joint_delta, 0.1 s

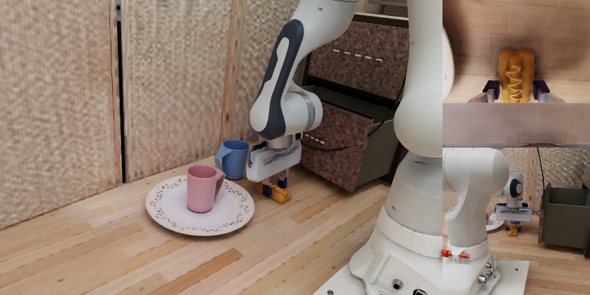R joints -1 21 -7 -151 3 162 30, 365 -60 25, -19 -1 -98, 9 -100 0, 52. Camera -153 626 505, 68 -62 -41, -64 -76 9

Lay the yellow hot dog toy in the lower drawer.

R501509499508499496501459
